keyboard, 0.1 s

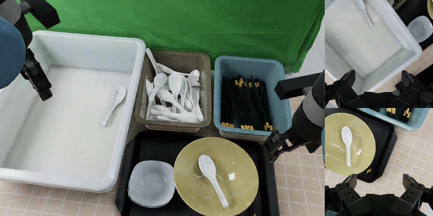R 269 547 268, 0 100 0, 97 0 24, 85. L -254 440 370, 2 100 -1, 67 -1 -74, 85. Camera 792, 0 82 57, 100 0 0

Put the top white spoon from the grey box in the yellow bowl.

-
